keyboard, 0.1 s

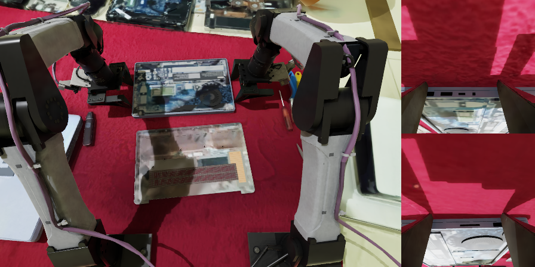R 129 544 405, -9 100 0, 9 1 -100, 86. L -228 546 378, 7 100 1, -8 0 100, 87. Camera 554, 1 91 40, 100 -2 0

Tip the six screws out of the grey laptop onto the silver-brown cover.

R> a1 f1 L> d1
